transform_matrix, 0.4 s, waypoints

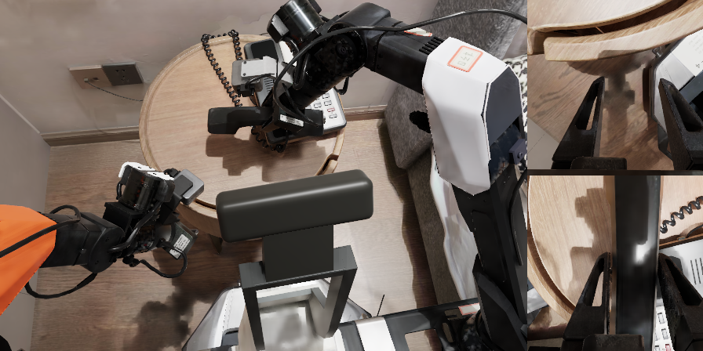R 384 -32 687, 12 48 -87, 98 -20 2, 36. L 251 142 579, 29 -32 -90, -76 -65 -1, 43. Camera 30 36 1307, 37 -6 -93, -17 -98 0
right matrix: 0.165 0.979 0.116 0.384 0.856 -0.201 0.477 -0.032 0.490 0.021 -0.871 0.687; gripper: 0.036
left matrix: 0.586 -0.758 0.287 0.251 -0.688 -0.653 -0.318 0.142 0.428 -0.011 -0.904 0.579; gripper: 0.043

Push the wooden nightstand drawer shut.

right matrix: 0.051 0.998 0.033 0.346 0.876 -0.061 0.479 -0.012 0.480 0.005 -0.877 0.669; gripper: 0.000
left matrix: 0.589 -0.759 0.277 0.227 -0.688 -0.651 -0.321 0.180 0.424 -0.002 -0.906 0.622; gripper: 0.072
